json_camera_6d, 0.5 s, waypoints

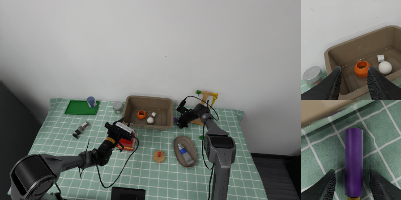R 184 134 1007, -34 37 87, 55 -67 50, 43. L -125 111 817, 36 -55 75, 88 47 -7, 32. Camera 872, 1 -65 -76
{"right": {"position": [0.184, 0.134, 1.007], "rotation": [-0.763, -0.645, -0.026, 0.549, -0.670, 0.500], "gripper": 0.043}, "left": {"position": [-0.125, 0.111, 0.817], "rotation": [0.313, -0.685, -0.658, 0.878, 0.474, -0.075], "gripper": 0.032}}

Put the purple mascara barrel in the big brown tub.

{"right": {"position": [0.180, 0.130, 1.009], "rotation": [-0.756, -0.654, -0.034, 0.557, -0.669, 0.491], "gripper": 0.042}, "left": {"position": [-0.125, 0.111, 0.817], "rotation": [0.314, -0.685, -0.657, 0.877, 0.474, -0.075], "gripper": 0.032}}
